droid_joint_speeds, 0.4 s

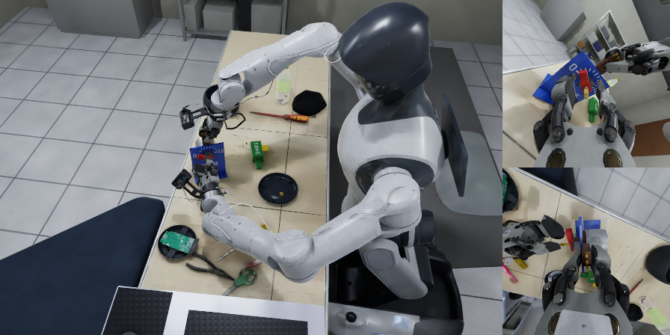R joints 48 -88 -55 -68 61 13 48, 581 -64 188, 38 11 -92, 38 -93 5, 15. L joints 12 -58 6 -65 -41 -39 -8, 577 6 143, 41 -91 4, -56 -22 80, 35. Camera 291 835 1122, 9 -64 -76, -99 -15 1

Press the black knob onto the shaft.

[0.00, 0.00, 0.00, 0.00, 0.00, 0.00, 0.00, 1.00, -0.13, 0.32, 0.02, -0.36, 0.25, 0.31, -0.10, 0.57]
